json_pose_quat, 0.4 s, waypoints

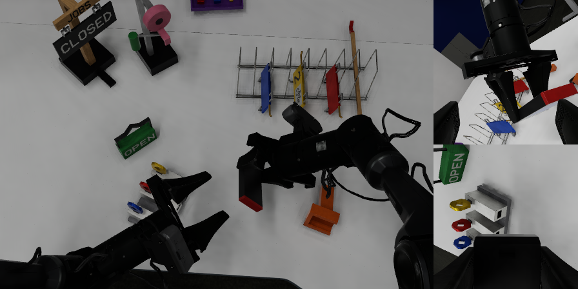R 312 -99 144, 4 68 -73, -20 -71 -67, 48. L 227 -30 220, 61 -79 -7, -57 -38 -72, 75. Camera 4 -54 954, 40 3 -92, 7 -100 0
{"right": {"position": [0.312, -0.099, 0.144], "rotation": [0.366, -0.925, 0.100, 0.016], "gripper": 0.048}, "left": {"position": [0.227, -0.030, 0.220], "rotation": [0.034, 0.476, -0.554, 0.682], "gripper": 0.075}}

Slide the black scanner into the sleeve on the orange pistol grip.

{"right": {"position": [0.310, -0.095, 0.172], "rotation": [0.435, -0.869, 0.226, 0.067], "gripper": 0.004}, "left": {"position": [0.227, -0.030, 0.218], "rotation": [0.033, 0.479, -0.552, 0.682], "gripper": 0.074}}
